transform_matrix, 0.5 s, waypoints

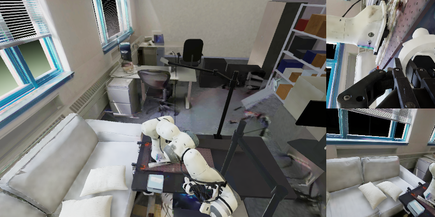R -258 290 410, 58 -78 -23, -26 9 -96, 10. Camera -103 888 1506, 6 -81 -59, -100 -7 0
matrix: -0.773 -0.263 0.577 -0.258 -0.615 0.092 -0.783 0.290 0.153 -0.960 -0.233 0.410; gripper: 0.010

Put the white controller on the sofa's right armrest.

matrix: -0.777 -0.258 0.574 -0.232 -0.610 0.086 -0.788 0.297 0.153 -0.962 -0.224 0.483; gripper: 0.000
